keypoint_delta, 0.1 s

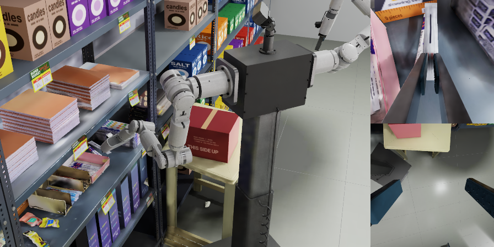R 669 804 2177, -13 96 25, 45 -16 88, 94. L -399 1296 1960, -52 72 46, 68 2 73, 8. Base. Head 54 46. Camera 1348, 0 50 86, 100 0 0

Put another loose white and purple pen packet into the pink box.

R500500500 L500488500491497493502498504 B500500500 E500500
